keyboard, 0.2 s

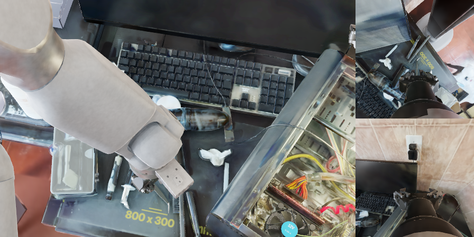R 375 685 490, 4 61 79, 100 -1 -5, 102. L -46 931 253, 0 100 1, -76 1 -65, 21. Camera 975, 0 91 40, 100 0 0

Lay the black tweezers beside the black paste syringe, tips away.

L> a1 f1 x1
